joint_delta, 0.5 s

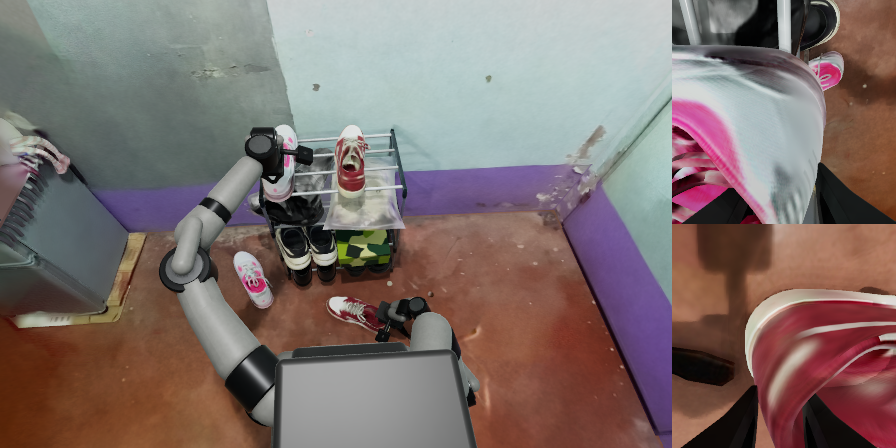R joints 20 30 -8 -104 -94 -49 -56, 301 -171 77, 5 10 -99, 48 87 12, 23. L joints -96 36 -66 -76 1 32 -91, 537 162 674, 12 6 -99, -99 2 -12, 31. Camera -129 15 1448, 54 -1 -84, -6 -100 -2

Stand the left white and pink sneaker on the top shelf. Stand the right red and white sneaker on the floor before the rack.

R503500499497501502501495 L500498503503497498497495
